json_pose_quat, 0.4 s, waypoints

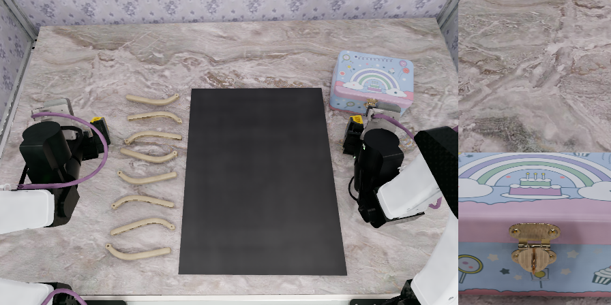R 396 -296 49, 92 -25 -30, -25 -97 3, 34. L 375 351 81, 87 25 -42, 25 -97 -7, 93. Camera 1 -1 704, 44 2 -90, 0 -100 -2
{"right": {"position": [0.396, -0.296, 0.049], "rotation": [0.086, 0.800, -0.094, 0.586], "gripper": 0.034}, "left": {"position": [0.375, 0.351, 0.081], "rotation": [0.095, -0.837, -0.088, -0.531], "gripper": 0.093}}

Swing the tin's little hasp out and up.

{"right": {"position": [0.399, -0.296, 0.053], "rotation": [0.086, 0.792, -0.104, 0.595], "gripper": 0.033}}
